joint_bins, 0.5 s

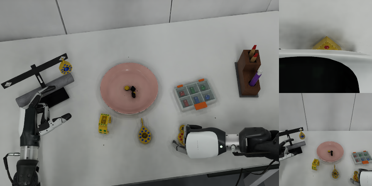R joints -34 -60 76 -11 -91 -5 -25, 357 -154 10, 38 8 -92, -21 98 0, 84, tips -64 100 176, -57 206 164, -41 122 106, -58 127 97, -85 124 93. L joints -2 21 4 -5 -15 2 -9, 463 231 177, 35 -93 11, 90 37 21, 84, tips -4 100 189, -5 205 180, 5 124 115, 23 129 113, 45 130 116. Camera -3 63 1093, 45 -7 -89, -14 -99 0

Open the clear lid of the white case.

127 118 121 112 141 133 137 241 128 128 128 128 128 128 128 128 128 128 128 128 128 128 128 128 128 128 128 128 128 128 240 128 128 128 128 128 128 128 128 128 128 128 128 128 128 128
